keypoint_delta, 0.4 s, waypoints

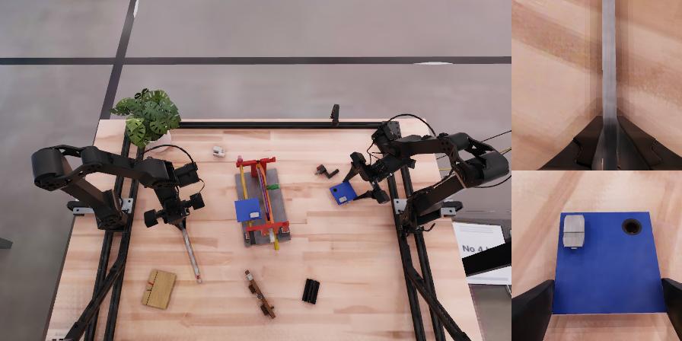R 299 1003 411, -65 71 -27, -38 0 93, 64. L -245 1016 295, 19 87 -47, -93 0 -37, 8. Camera 1029, -1 90 43, 100 1 0

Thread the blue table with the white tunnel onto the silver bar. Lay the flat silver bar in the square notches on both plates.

R500500500485500537516500462 L501471500507502505492501499
